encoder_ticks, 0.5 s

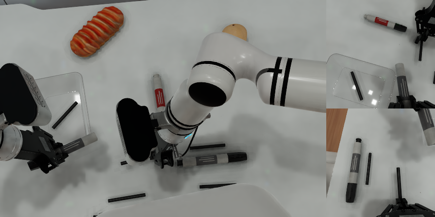R joints 65 106 36 67 -107 62 -36, 287 19 44, -4 26 -96, 99 16 0, 6. L joints -24 -76 121 98 -73 -66 29, 299 197 94, 11 -31 -94, -91 -41 3, 18. Camera 97 22 774, 36 -4 -93, -11 -99 0
2789,3255,2462,2810,829,2755,1644,6,1770,1179,3425,3165,1212,1300,2375,18

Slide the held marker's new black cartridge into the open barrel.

2785,3208,2486,2778,884,2775,1528,0,1823,1126,3448,3137,1192,1382,2539,0
